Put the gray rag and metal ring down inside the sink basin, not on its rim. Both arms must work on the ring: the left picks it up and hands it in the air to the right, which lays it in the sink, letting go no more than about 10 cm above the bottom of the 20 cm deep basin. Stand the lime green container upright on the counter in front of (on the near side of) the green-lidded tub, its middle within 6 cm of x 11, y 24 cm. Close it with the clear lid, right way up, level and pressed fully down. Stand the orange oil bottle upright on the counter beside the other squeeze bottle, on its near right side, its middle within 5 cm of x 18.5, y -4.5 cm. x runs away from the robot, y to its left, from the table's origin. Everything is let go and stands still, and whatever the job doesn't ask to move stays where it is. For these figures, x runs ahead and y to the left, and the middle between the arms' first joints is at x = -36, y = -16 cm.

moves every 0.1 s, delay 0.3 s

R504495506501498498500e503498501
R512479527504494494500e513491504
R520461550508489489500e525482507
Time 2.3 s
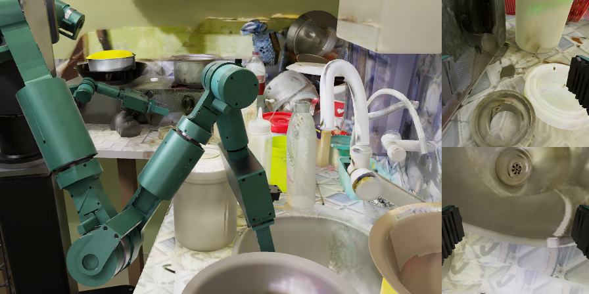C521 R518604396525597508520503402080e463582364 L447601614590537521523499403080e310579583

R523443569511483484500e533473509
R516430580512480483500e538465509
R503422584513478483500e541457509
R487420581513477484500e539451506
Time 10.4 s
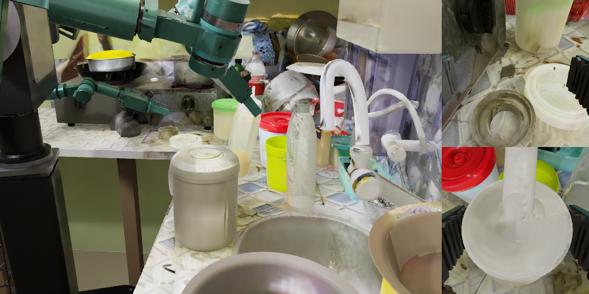C521 R520568494557574536538515409066e495522400 L447601614590537521523499403080e310579583

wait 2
R498502506499498500500e499499504
R495506520498493499500e497497512
R491511538498488498500e494494520
R488514552497484497500e490491528
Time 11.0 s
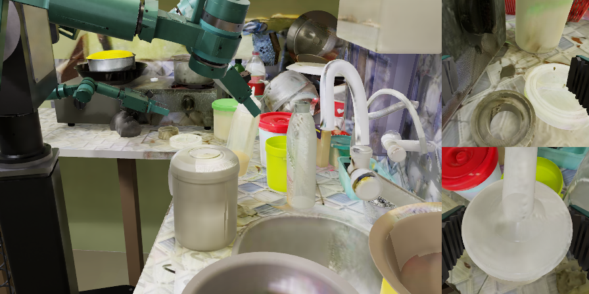C521 R520568495556574536538516409066e495522401 L447601614590537521523499403080e310579583

R487513558497481495500e487488533
R489510559498481494500e485487533
R492506556499482492500e484487531
R495501548500485491500e485489527
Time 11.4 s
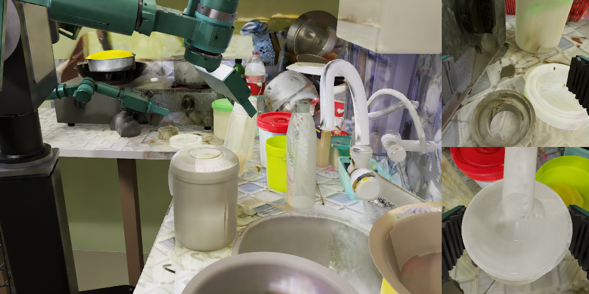C521 R517574512551574544556510417066e492519410 L447601614590537521523499403080e310579583

R499498535501489492500e488491520
R499497522501493495500e492494512
R499499509500497498500e497497505
hold
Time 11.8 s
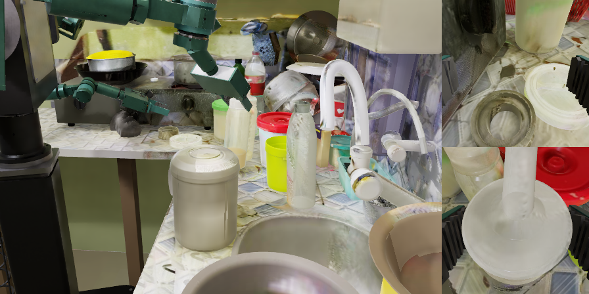C521 R515576533547569555575502433066e486515422 L447601614590537521523499403080e310579583

hold
hold
hold
R500502500
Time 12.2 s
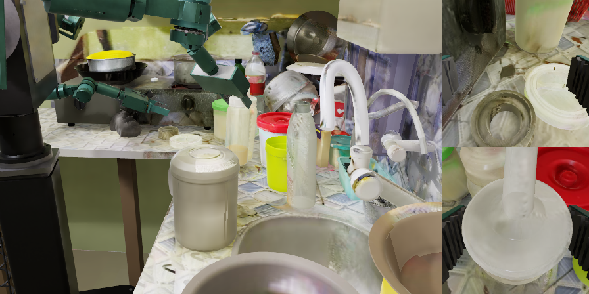C521 R515575537547567557577500437066e485513425 L447601614590537521523499403080e310579583

R500503500
R500504500
R500505500
R500504500
R500503500
R500503500
R500503500
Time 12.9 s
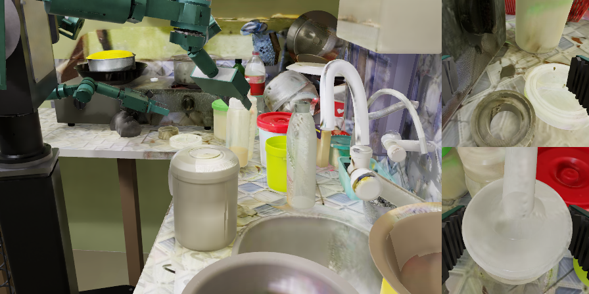C521 R515577537547567557578499437066e485514425 L447601614590537521523499403080e310579583

R500503500
R500503500
R500503500
R500502500
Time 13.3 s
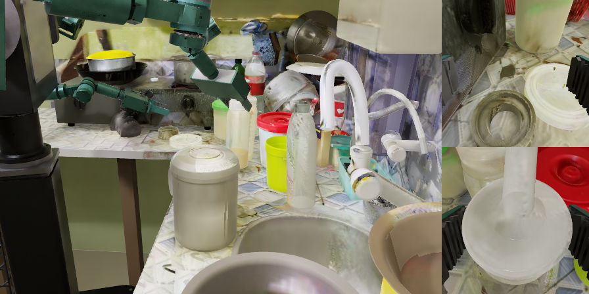C521 R515578537547567557578499437066e484515425 L447601614590537521523499403080e310579583

R500502500
R500502500
R500503500
R500503500
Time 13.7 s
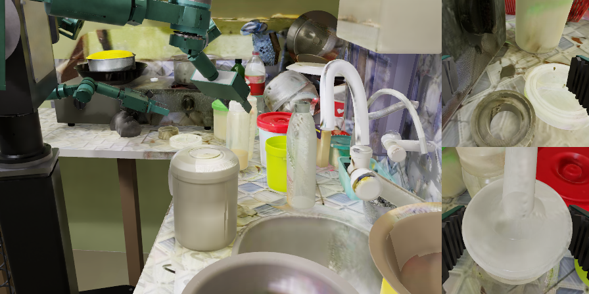C521 R515579537547567557578499437066e484515425 L447601614590537521523499403080e310579583

R500503500
R500502500
hold
hold
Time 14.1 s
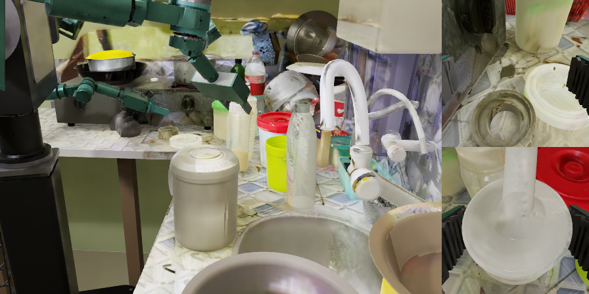C521 R515580537547567557578499437066e484516425 L447601614590537521523499403080e310579583

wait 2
R500500500500500500514
R500500500500500500511
R500500499500500500505
hold
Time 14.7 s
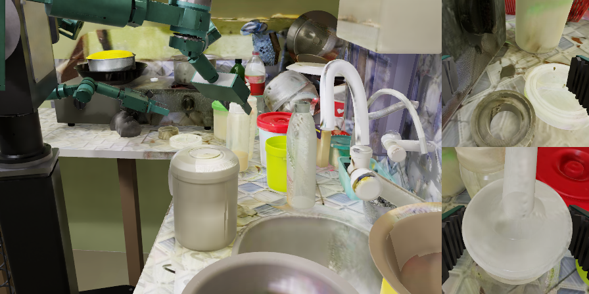C521 R515580537547567557578499437069e484516425 L447601614590537521523499403080e310579583

R497496496
R494492493
R494490492
R494490491
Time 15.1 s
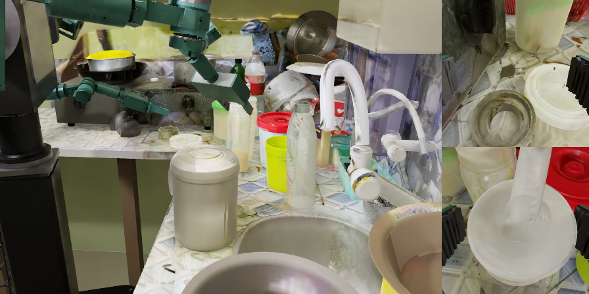C521 R515580537547567557578499437077e485516425 L447601614590537521523499403080e310579583

R494491491
R495491491
R498495495
R500499498
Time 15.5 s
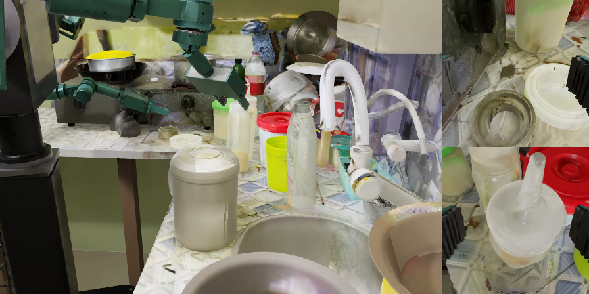C521 R512576535547567558578499437077e486513423 L447601614590537521523499403080e310579583

hold
hold
hold
R499499493498500499500e502497497
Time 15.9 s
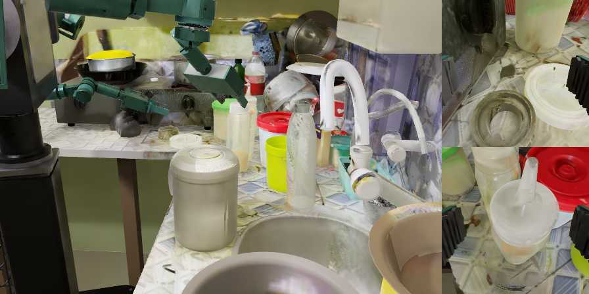C521 R511574533547567558578499438077e487512421 L447601614590537521523499403080e310579583

R496495475493498497500e507490488
R494492454488496494500e512483477
R495491441485495492500e514480472
R497492442486496493500e512481473
R499494460490498495500e507487482
R500498484496499498500e502495494
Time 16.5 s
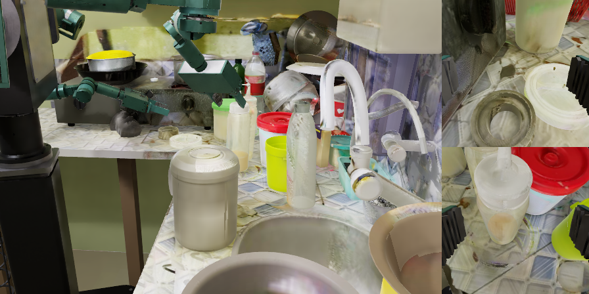C521 R508572519549571551580487441077e490507415 L447601614590537521523499403080e310579583

R500499497
hold
hold
hold
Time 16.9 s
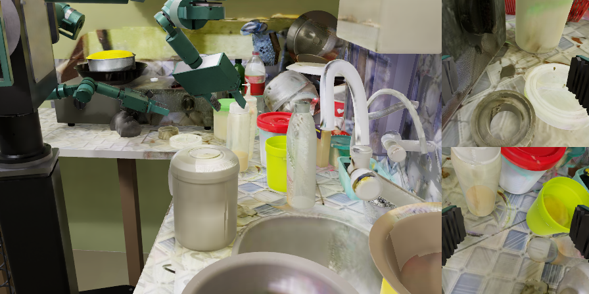C521 R507570506551574544581476446077e493503408 L447601614590537521523499403080e310579583

R505503503501501501500e501504500
R517510510504503505500e502513497
R533519515507505509500e504523494
R547525514508507511500e504529492
R552529507508508510500e503530492
R548527500508508507500e502526492
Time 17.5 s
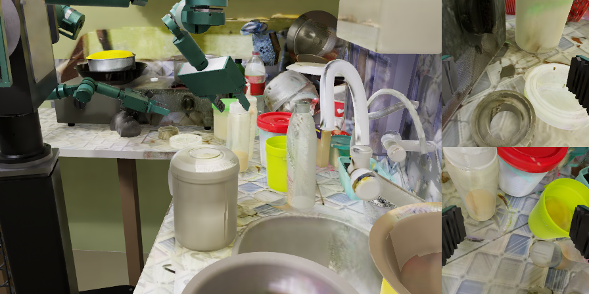C521 R513572509549574546580482443077e493506407 L447601614590537521523499403080e310579583

R532519497505506504500e501517494
R512508499502502502500e500507498
R502501500
hold
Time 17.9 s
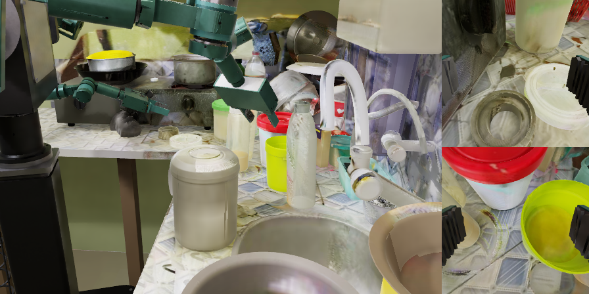C521 R531582511545574549575497434077e495516404 L447601614590537521523499403080e310579583

hold
hold
R500500500500500500460
R500501500500500500460
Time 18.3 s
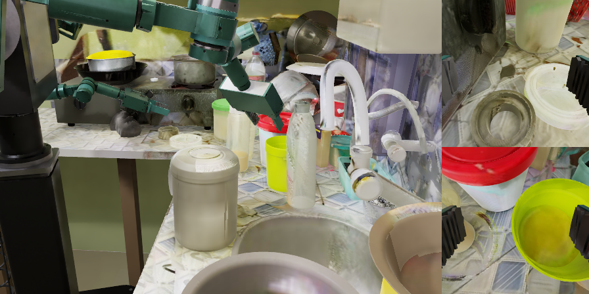C521 R535584510545574549574500433077e495518404 L447601614590537521523499403080e310579583

R500501500500500500468
R500500500500500500480
R500500500500500500491
hold
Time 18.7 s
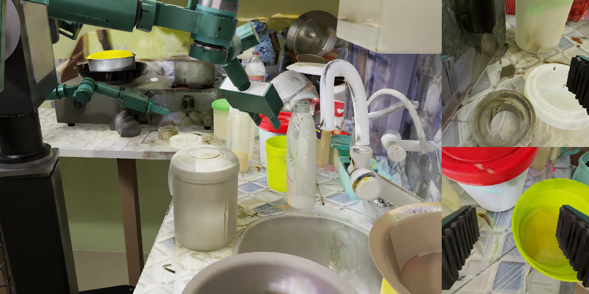C521 R535584510545574549574500433051e495518404 L447601614590537521523499403080e310579583

hold
hold
hold
R502508504e498504505
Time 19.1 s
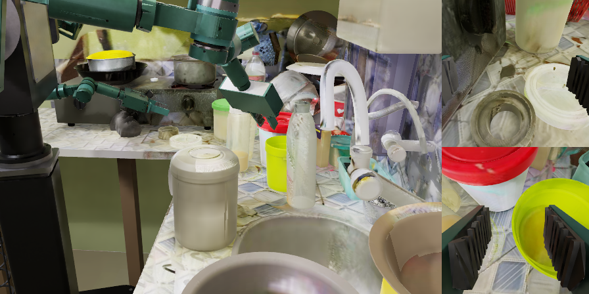C521 R535584510545574549574500433038e495518404 L447601614590537521523499403080e310579583

R507525511e493514514
R509537514e489521520
R506532511e491518516
R502515505e495508508
R499503501
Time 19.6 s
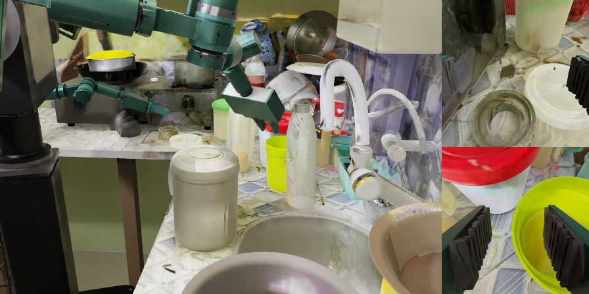C521 R537591513545574550574500433038e493521406 L447601614590537521523499403080e310579583

hold
hold
hold
R500500500500500500463
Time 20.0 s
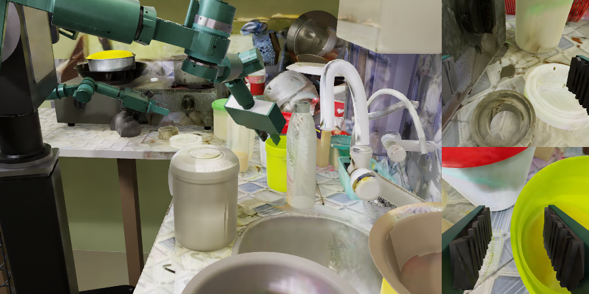C521 R538597514545575549574500433038e491525410 L447601614590537521523499403080e310579583

R500500500500500500463
R500500500500500500472
R501500500500500500484
R500500500500500500492
R499500500500500500492
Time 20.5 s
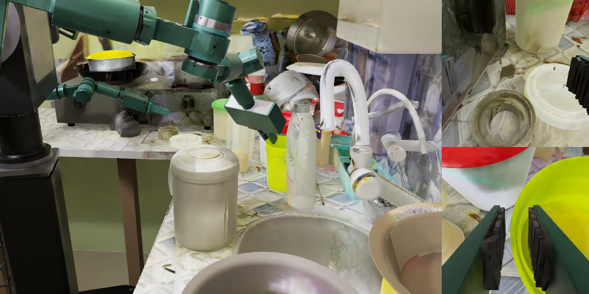C521 R538597514545575549574500433017e491525410 L447601614590537521523499403080e310579583

R500500500500500500492
R498495500
R495490500
R493487501
R494487500
R494487500
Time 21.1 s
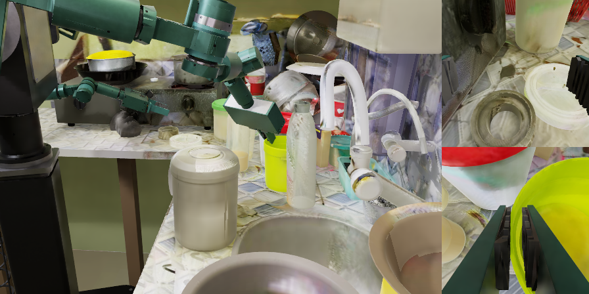C521 R537597514545575549574500432009e492524410 L447601614590537521523499403080e310579583

R494487500
R494486501
R495488501
R497494500
